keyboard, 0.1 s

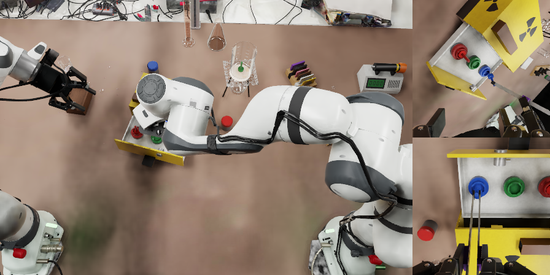R -78 945 544, 9 93 36, -97 0 26, 23. L -362 912 575, 75 64 -15, 61 -59 53, 65. Camera 1184, 2 90 44, 100 -2 0

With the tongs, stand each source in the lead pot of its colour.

R> f3 x23 L> x1
